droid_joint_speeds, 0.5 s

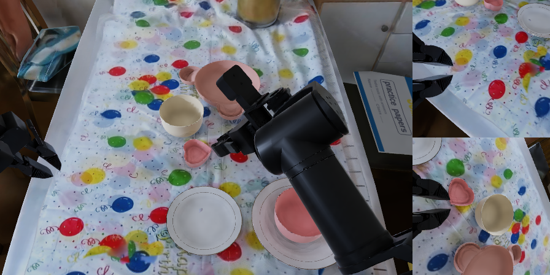R joints -31 -44 23 -106 -8 64 58, 528 -239 54, 35 48 -81, 79 -61 -2, 16. L joints -41 42 -40 -101 -24 -17 -84, 458 114 70, 11 -38 -92, -55 75 -38, 16. Camera 16 -203 699, 64 0 -77, 0 -100 0

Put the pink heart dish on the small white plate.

[-0.23, 0.00, 0.15, 0.11, -0.14, 0.16, 0.03, 0.82, 0.00, 0.00, 0.00, 0.00, 0.00, 0.00, 0.00, 0.82]
